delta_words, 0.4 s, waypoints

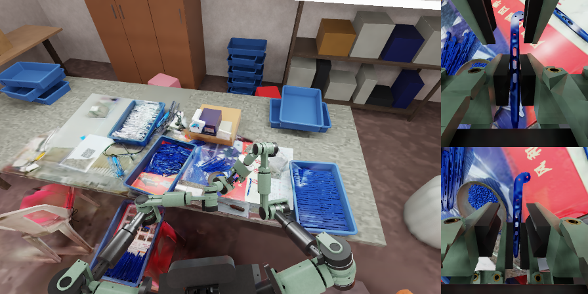R 54 1076 698, -28 95 16, 62 31 -72, 25. L 27 1093 676, 28 77 57, 62 30 -72, 8. Camera 1181, -2 76 66, 100 3 0

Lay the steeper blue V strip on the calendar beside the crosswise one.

R down 23 away 1 tipnear 1 open 1 L left 3 up 1 away 3 tipaway 0 close 8
